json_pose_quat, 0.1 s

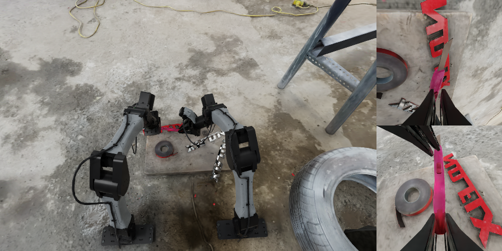R 426 1 72, -2 84 -54, 97 -12 -21, 13. L 432 107 100, 34 -23 -91, 94 4 34, 9. Camera -104 -1 949, 53 -3 -85, -5 -100 1
{"right": {"position": [0.426, 0.001, 0.072], "rotation": [0.381, -0.689, -0.544, -0.289], "gripper": 0.013}, "left": {"position": [0.432, 0.107, 0.100], "rotation": [0.207, 0.691, 0.692, 0.042], "gripper": 0.009}}

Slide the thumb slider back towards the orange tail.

{"right": {"position": [0.434, -0.017, 0.036], "rotation": [0.336, -0.653, -0.608, -0.301], "gripper": 0.005}, "left": {"position": [0.435, 0.084, 0.078], "rotation": [0.165, 0.696, 0.699, -0.019], "gripper": 0.008}}
